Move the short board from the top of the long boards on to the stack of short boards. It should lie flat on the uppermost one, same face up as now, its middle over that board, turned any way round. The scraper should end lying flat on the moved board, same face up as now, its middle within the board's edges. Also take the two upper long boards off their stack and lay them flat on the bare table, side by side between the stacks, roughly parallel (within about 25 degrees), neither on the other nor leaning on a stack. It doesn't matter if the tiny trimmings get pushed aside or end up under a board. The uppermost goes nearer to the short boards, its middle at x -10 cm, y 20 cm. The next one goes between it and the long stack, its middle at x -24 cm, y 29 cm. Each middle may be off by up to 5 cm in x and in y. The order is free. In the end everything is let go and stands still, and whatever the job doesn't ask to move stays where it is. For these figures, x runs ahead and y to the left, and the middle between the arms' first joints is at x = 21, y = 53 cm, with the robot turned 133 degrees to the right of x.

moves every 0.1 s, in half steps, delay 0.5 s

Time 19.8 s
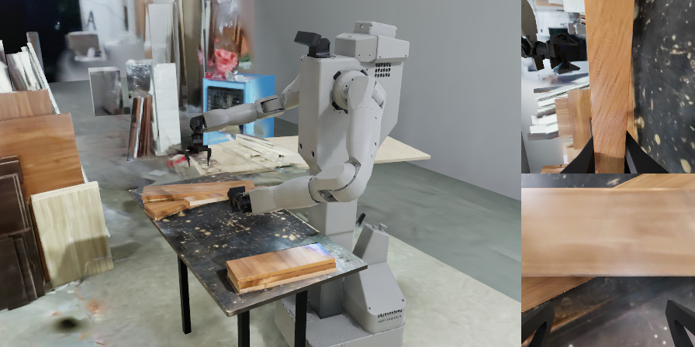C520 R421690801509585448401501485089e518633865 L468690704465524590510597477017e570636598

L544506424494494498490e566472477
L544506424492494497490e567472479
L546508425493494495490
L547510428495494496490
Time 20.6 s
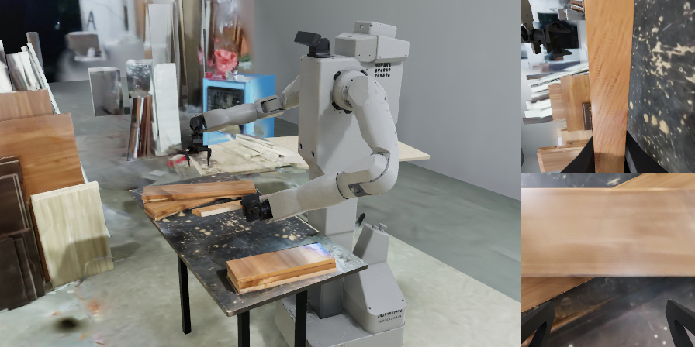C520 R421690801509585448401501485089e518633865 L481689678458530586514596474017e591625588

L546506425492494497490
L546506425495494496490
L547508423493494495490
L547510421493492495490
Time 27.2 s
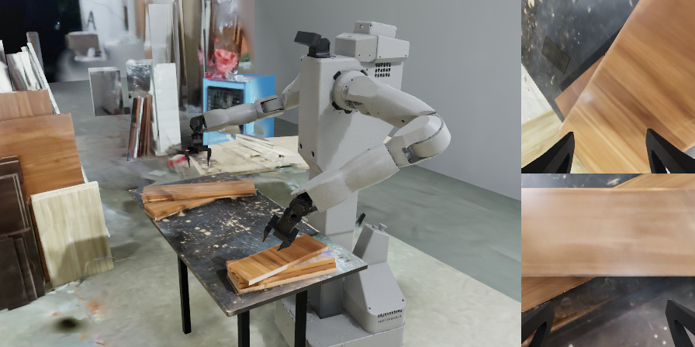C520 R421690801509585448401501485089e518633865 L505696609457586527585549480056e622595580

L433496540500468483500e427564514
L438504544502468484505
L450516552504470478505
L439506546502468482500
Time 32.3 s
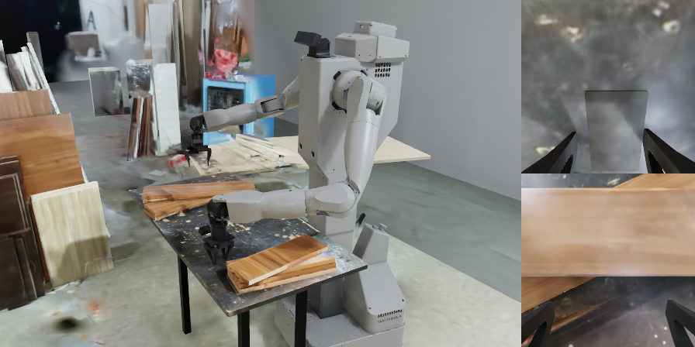C520 R421690801509585448401501485089e518633865 L459726633499600499575501566048e567662625

L503484499e504506508
L501462498e502502501
L499450496
L498420499
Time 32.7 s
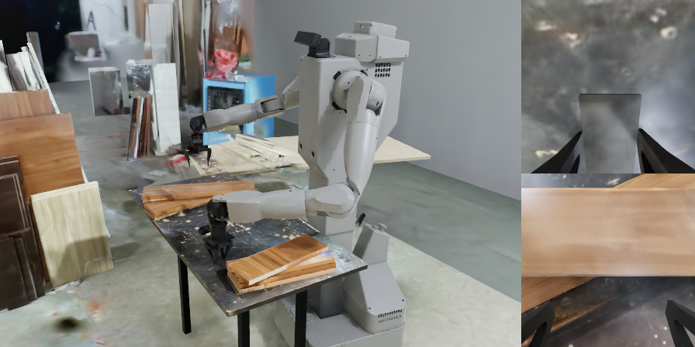C520 R421690801509585448401501485089e518633865 L459727634499600500575501566042e567663627

L495396490
L494408481
L492430480
L498464489
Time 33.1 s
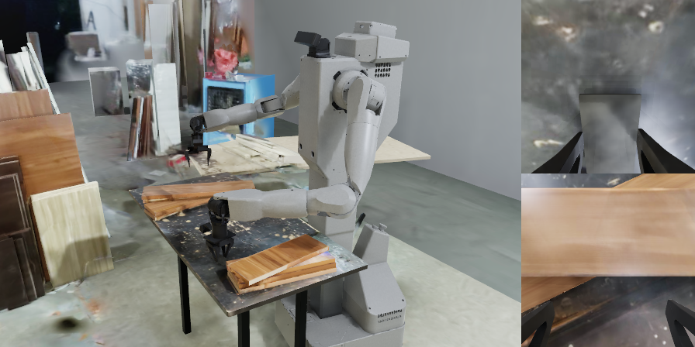C520 R421690801509585448401501485089e518633865 L460723635500600501575500566041e568663627

L500484494
L501496496
L502498494
L502498494
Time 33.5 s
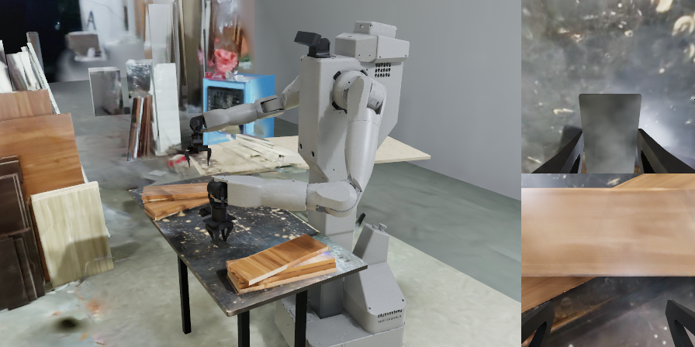C520 R421690801509585448401501485089e518633865 L459707636499600501576500565041e567659621

L500498494
L499498496
hold
hold
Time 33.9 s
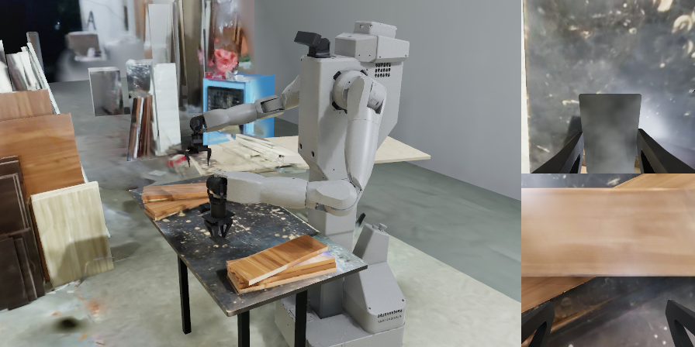C520 R421690801509585448401501485089e518633865 L459704635499600501576500566041e566657619

L508500496
L513500492
L531500484
L543500475
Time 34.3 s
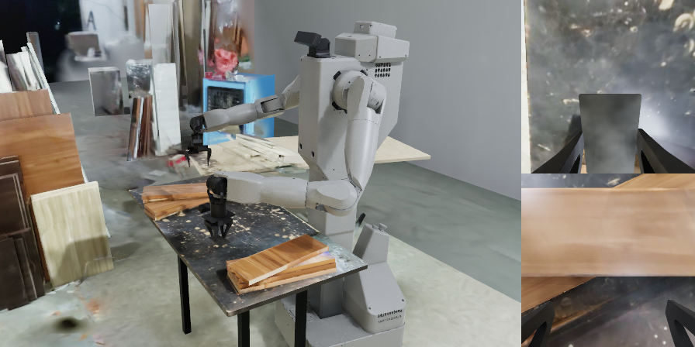C520 R421690801509585448401501485089e518633865 L459704635499600500576501566041e566657619

L560500468
L568502463e566482458
L570504464e568480458
L571502457
L569502461
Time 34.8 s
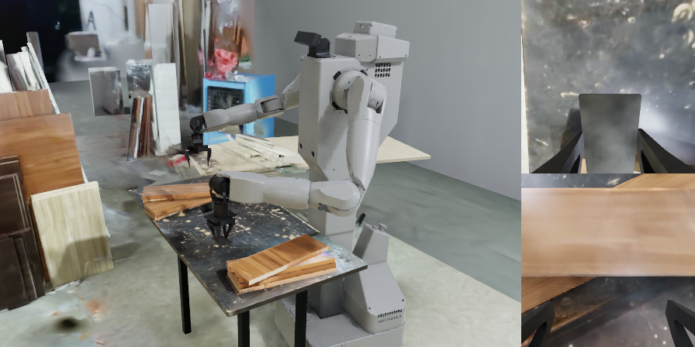C520 R421690801509585448401501485089e518633865 L462703633499600500576501565041e570657617

L571504468
L572504466
L572502464
L570502464e568468471
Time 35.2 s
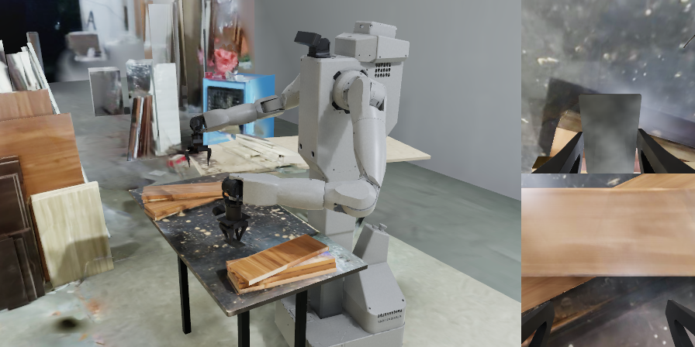C520 R421690801509585448401501485089e518633865 L475703627499600500575500566041e582655611

L572504466e568466471
L572502464
L563506467
L557516476
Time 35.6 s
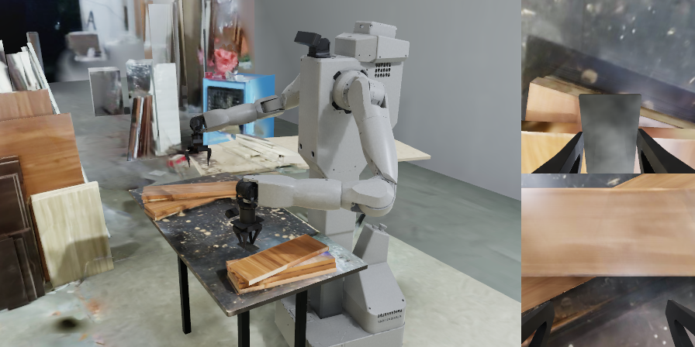C520 R421690801509585448401501485089e518633865 L487703620499600500575500566041e595652606

L539524486
L527528495
L511526500501500498508
L502522501
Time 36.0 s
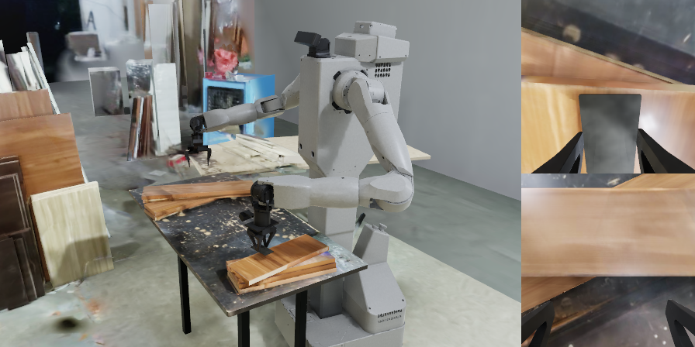C520 R421690801509585448401501485089e518633865 L500702613499600500575501566041e608646602

L496512501500500500514
L496504501501500503507
L497488503501500503511
L499478504502500501506
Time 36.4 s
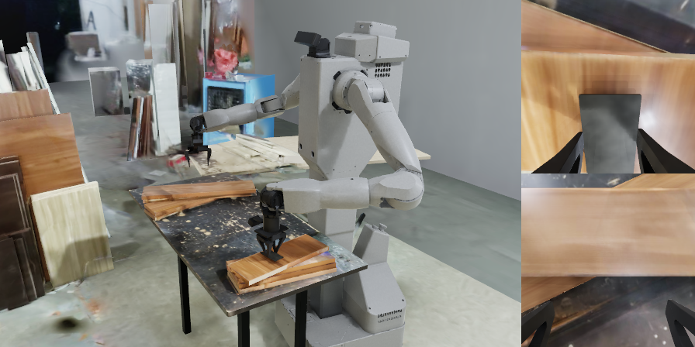C520 R421690801509585448401501485089e518633865 L507707610500600500576500566041e614644601

L499458504500500500506
L498444499
L494442494
L494452494
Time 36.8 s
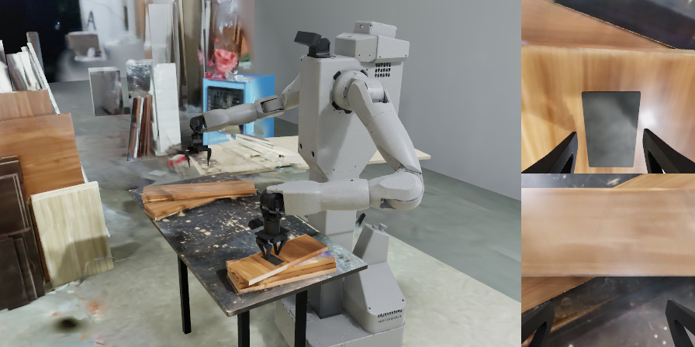C520 R421690801509585448401501485089e518633865 L507708609500600499575500566051e615645601

L498474499
L499488502
L499496502
hold
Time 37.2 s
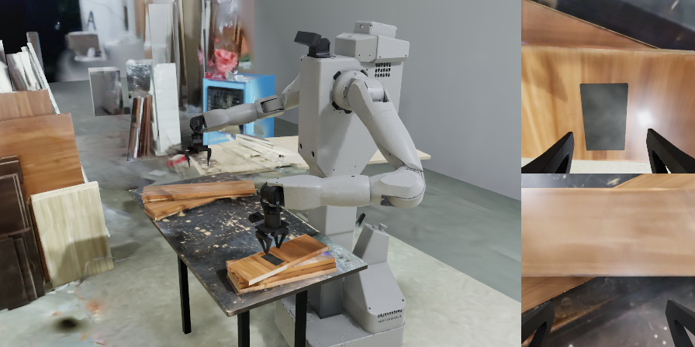C520 R421690801509585448401501485089e518633865 L507701611500600500575500566057e615642599

hold
hold
hold
L495500507501504503500
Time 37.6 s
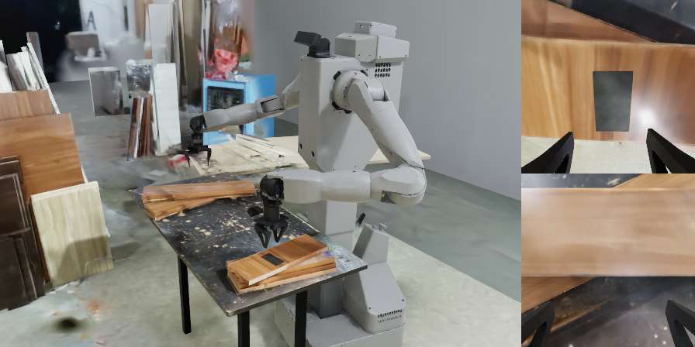C520 R421690801509585448401501485089e518633865 L507696609499600499575501566057e614640597

L492500512502506505500
L480502531505512510500
L473504541507516515500
L465506562510522520500
L464508570512524521500
L462506571511524523500
L458504570511524523500
L459504568511524523495
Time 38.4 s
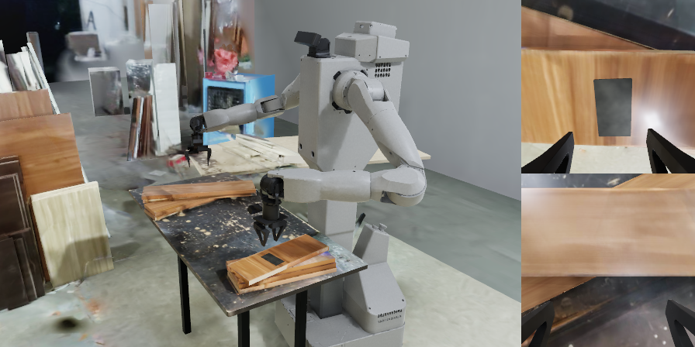C520 R421690801509585448401501485089e518633865 L504695612495600501579504562057e614641598

L459504568511526523495
L461506569511526523495
L461504569511524523500
L462506571511524523500
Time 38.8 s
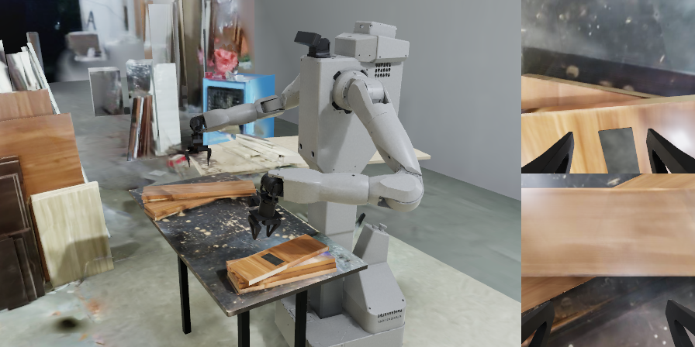C520 R421690801509585448401501485089e518633865 L497696624481598509587513548057e614647604

L461506569511524523500
L461504569511524523500
L460504564509524522500
L457502566511524523500
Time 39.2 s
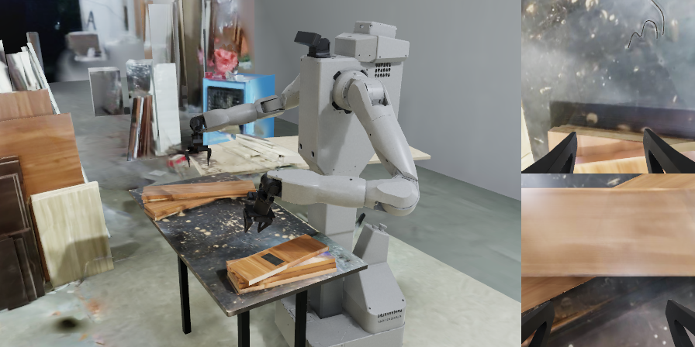C520 R421690801509585448401501485089e518633865 L488695635467593519591525533051e613653609

L456500565510524525500
L456500563510522525494
L457502566509524522494
L456502563509524522500
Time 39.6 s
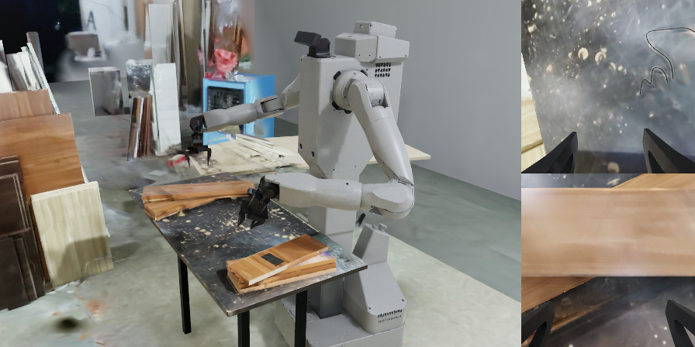C520 R421690801509585448401501485089e518633865 L481697649458585532591538519051e611658614

L454500562508524524500
L454500562508524524500
L458502564509524522500
L456498565511524523500
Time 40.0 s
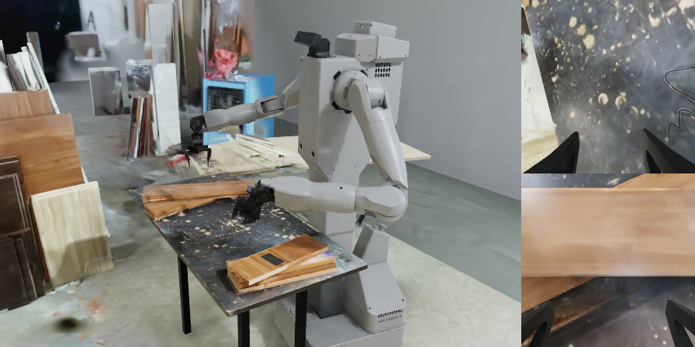C520 R421690801509585448401501485089e518633865 L474697661451575545585552507047e607663619

R500502500 L454498564510524525500
L454498562510524525500
R500504500 L456498565509524522500
R501504498 L456498565509524522500
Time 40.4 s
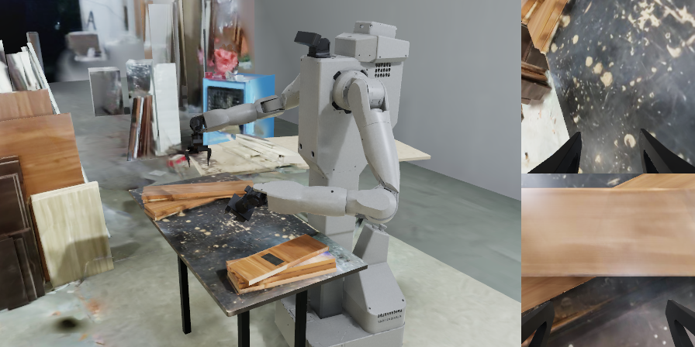C520 R421690801509585448401501485089e518633865 L466697673449564558576565496045e601666623

R499504497 L453496566510524525500
R501504498 L456498565510524525500
R501504496 L457500566509524522500
R501506496 L457498567509524522500
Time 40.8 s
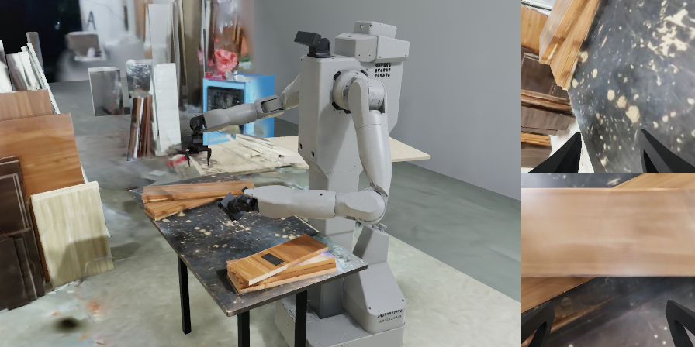C520 R421690801509585448401501485089e518633865 L458698685451551570563577488045e592670629

R499506496 L454496569509524522500e421488514
R501506496 L454496569511524523500e414480508
R501504498 L452496562508526524500
R498504499 L446494549506522524500
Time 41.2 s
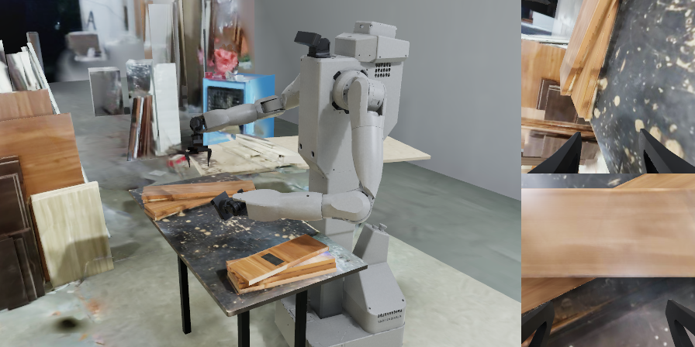C520 R422690801509585448401501485089e518633865 L451698697456539581547587484045e581672635

R498504499 L449490558506524524500e384438480
R499506497500502500500 L452494563506526525500e374426483
R499506497 L446496561507528528500e364424507
R498506499 L445502570505526527500e370432532
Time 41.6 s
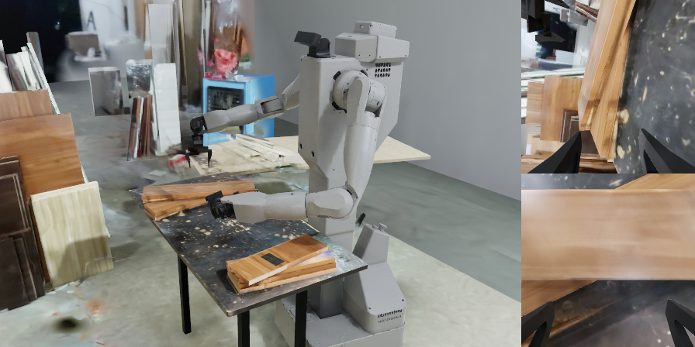C520 R422691800509585448401501484089e519633865 L445699711467526591530594484045e568670638

R500508500 L446504579506524525500e375442553
R498510499 L456512588502516518500e397456567
R498512499 L466516590500510511500e424474570
R500514500 L476512579501504504500
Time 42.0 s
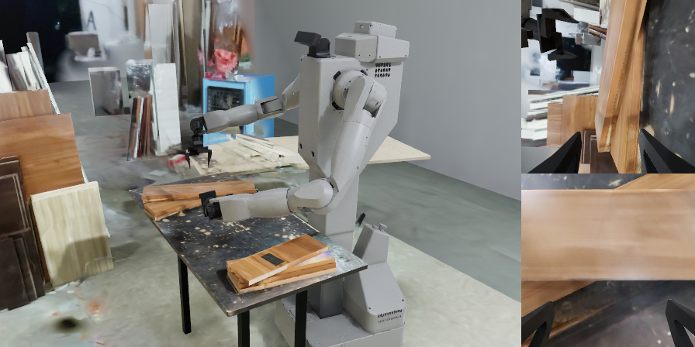C520 R422691800509585447401501485089e519634865 L438699720475518595516598486045e552663638

R498508499 L491512550
R498506499 L497518537
R497506501 L498522529e477488522
R498506499 L497520531e474484520
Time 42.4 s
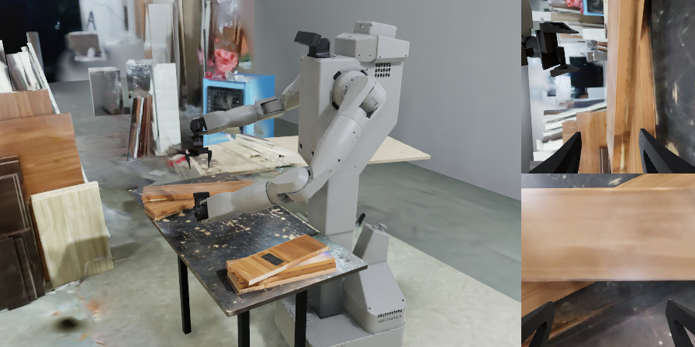C520 R422693800509585448401501485089e519634864 L431702732484513598503599487045e535655644

R498506499 L497510531
R498504499 L485488524
R498504499 L490494522
R498504499 L496504518
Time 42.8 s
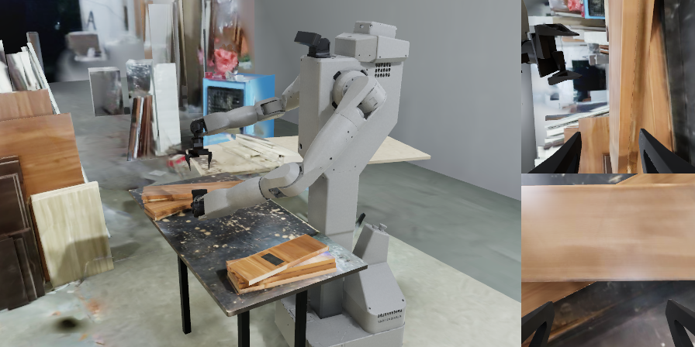C520 R422694800509585448401502485089e519635864 L429705742485512598502599488045e529654653

L498506518e485488512
R498502499 L501506522e483488513
R497502501 L498502518
L491492514
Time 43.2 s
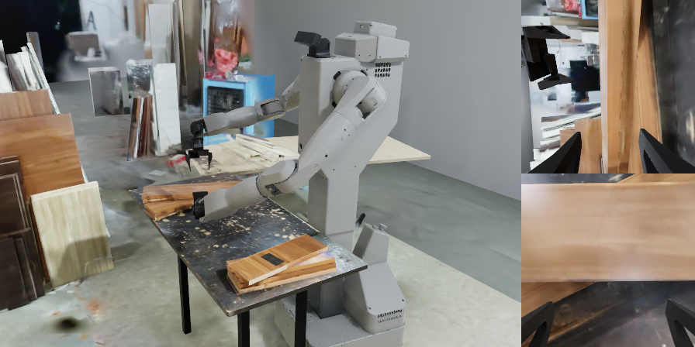C520 R422695800509585448401502485089e519635864 L429708746485513598502599487045e526652656

L494494511
L499498508
L500500506
L500498506
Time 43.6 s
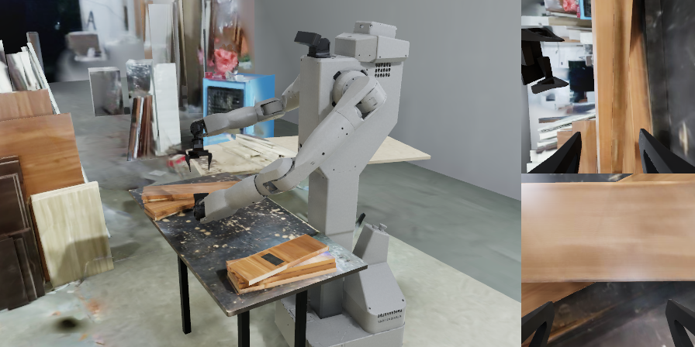C520 R422696800509585448401501485089e519636863 L429711749486514598503599487045e525651658

L500498506
L500498506
L501498504
hold
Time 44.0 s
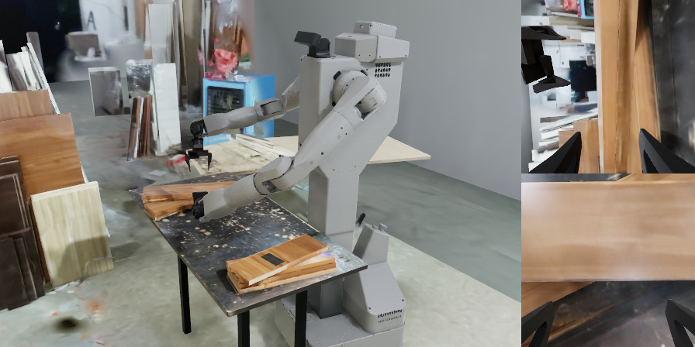C520 R422696800509585448401501485089e519636863 L428710750485513598502599487045e524651659

hold
hold
R500510500 L499502504
R500520500 L499500508
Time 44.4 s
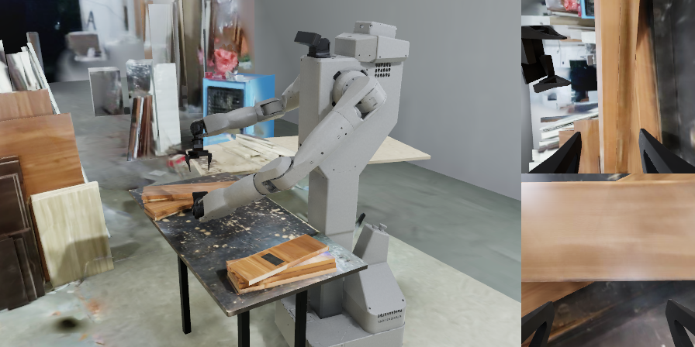C520 R422696800509585448401501485089e519636863 L428710750485513598502599487045e524651659

R500544500 L498498518
R502560501 L496496528499500502500
R503566499 L496494535
R503560497 L496496535
R500540489 L495500526
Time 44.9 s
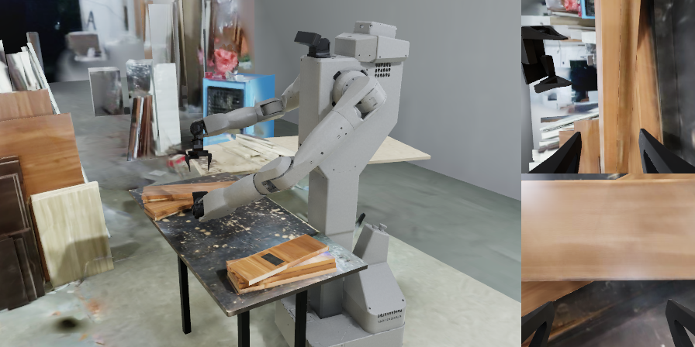C520 R422697800509585448401501485089e519636863 L428710750485513598502599487045e523651660

R499522485 L498504518
R500508477 L500506511
R500500470 L500506506
R504498459 L499504502
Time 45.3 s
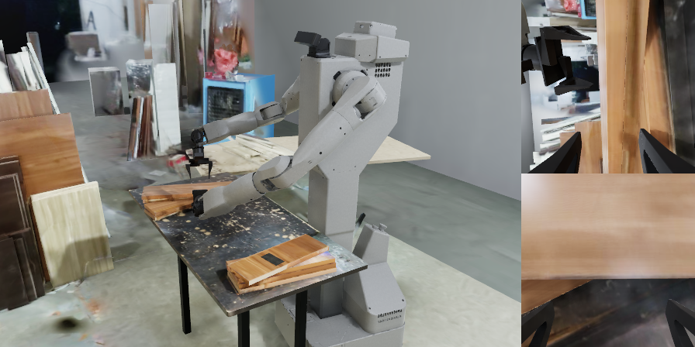C520 R422708801509585448401501485089e519640860 L427709755485513598501599487045e523651663

R507496450
R509498444
R511498438
R510498448
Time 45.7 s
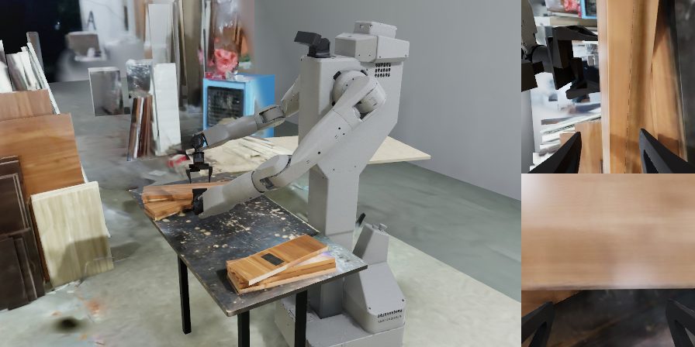C520 R422713798509585448401502486089e519644857 L426709758485513598501599487045e522651666

R510500461
R506498479 L499502502497500501491
R503500491 L500502500497500501491
R502498501 L500498500500500500481
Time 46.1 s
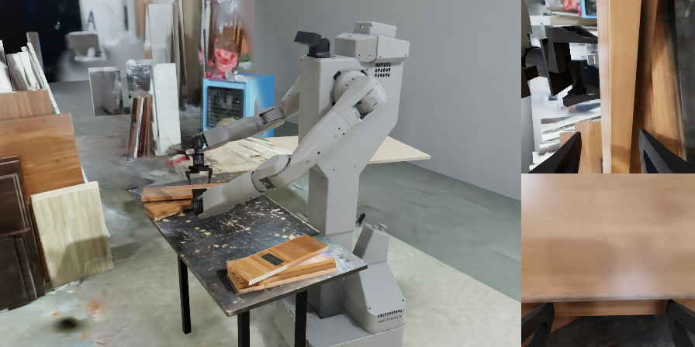C520 R423713791508586449401501486089e519645855 L426710758485513598501599487045e522651666

R502496505 L500494500502500501487
R500490517 L499484502502500501480
R498484529 L499476502504500501488
R495476538 L495462502504500501486
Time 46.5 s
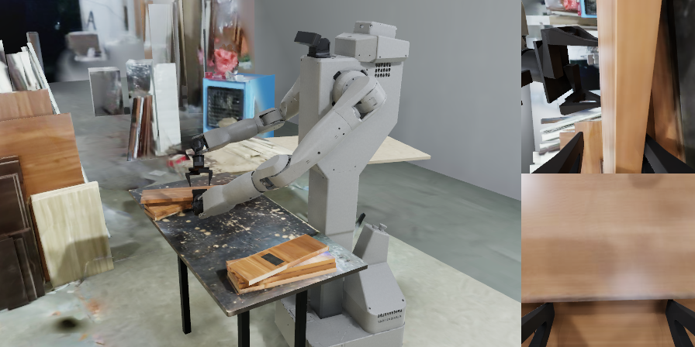C520 R424713786508585449401501486089e518647853 L426710758485513598501599486039e522651666

R494468547 L494460500502500501487
R494442553 L494440500502500501482
R496420558 L494418500504500501483e490472443
R495424549 L491414501505500504483e487468448
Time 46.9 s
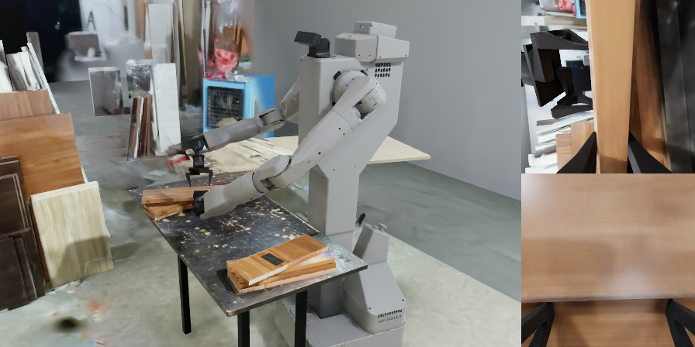C520 R424713786509585448401501485089e518646854 L427712758485515598501599485020e523651665

R495442538 L482410498511498504490
R500472519 L473420499516496504490
R509492505 L480432508516498504490
R510504501 L487446512514498503490
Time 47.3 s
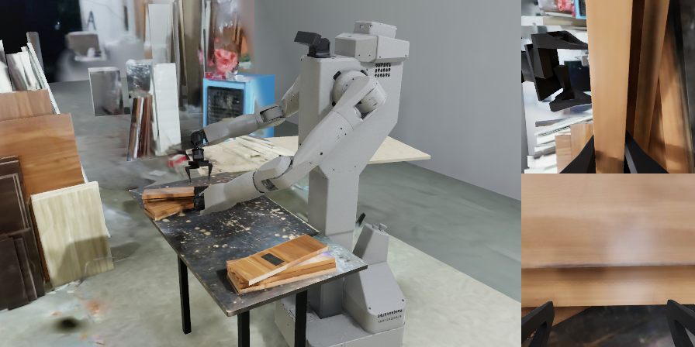C520 R423705794509584447401501486089e519642858 L429707759486518597502598482017e523650661

R506502500 L489452513512498502490
L486452510514498503490e491488497
L485452507514498503490
R504498499 L483450507514498503490
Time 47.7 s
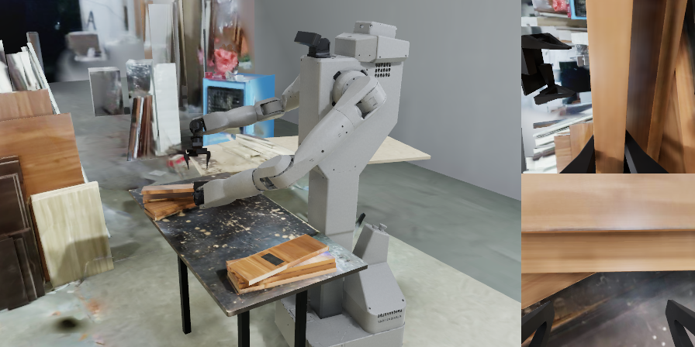C520 R420694802507585448401499486089e519635863 L428702757485520597502598480017e522647654

L483456507512498502490
L490472505508498501490
L501494504
L504502506
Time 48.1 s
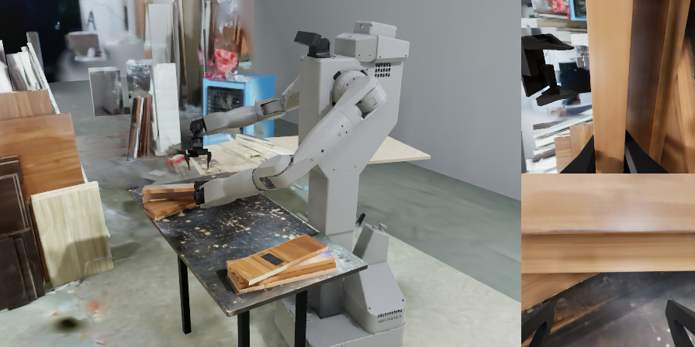C520 R421694802508585448401500486089e519635864 L429701758486520597502598480017e522647653

L505502504
hold
hold
hold
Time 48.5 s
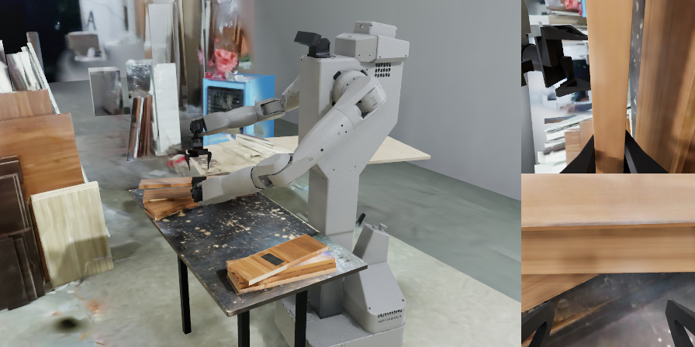C520 R421694801508585448401501486089e519635864 L426695758484514598501599486017e521646653

hold
hold
L504502495
L508502488498498499490
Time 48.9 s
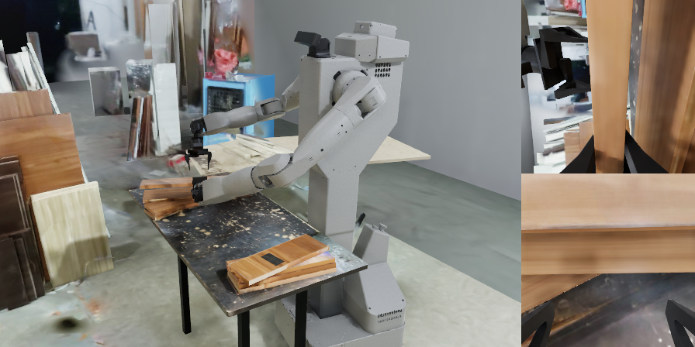C520 R421694801508585448401501486089e519635864 L427695758485515598501599485017e521646653

L522504469496496499490
L528508451494492498490
L535510432492490497490
L535514419491488497490
L538512418492488497490
L539508420492488497490
L543506426492488497490
